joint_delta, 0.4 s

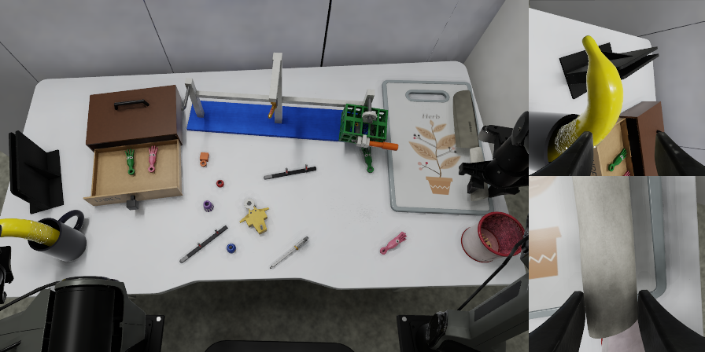R joints -25 107 -69 -3 58 -10, 302 -442 66, -3 0 -100, -23 -97 1, 36. L joints 97 63 -30 -65 65 36, 158 500 204, 81 28 -51, 55 -8 83, 43. Camera 3 -5 844, 40 4 -92, 0 -100 -4

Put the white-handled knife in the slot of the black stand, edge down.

R556234647480450485464 L263564466480498581499
